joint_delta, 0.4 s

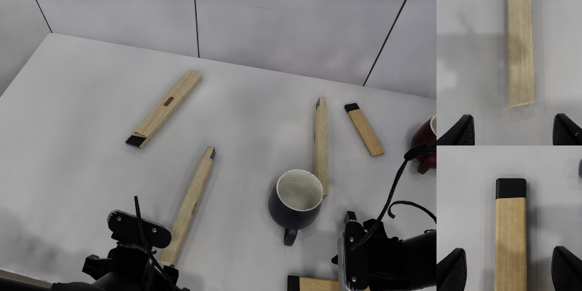R joints 11 79 -43 26 60 -101, 197 -179 69, -7 41 -91, 99 13 -2, 56. L joints -80 78 -40 39 58 -100, 149 105 70, 50 -1 -86, -7 -100 -3, 50. Camera 30 -29 625, 54 14 -83, 25 -97 0

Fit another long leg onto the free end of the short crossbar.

R540552539541405485501 L564551525549397479501
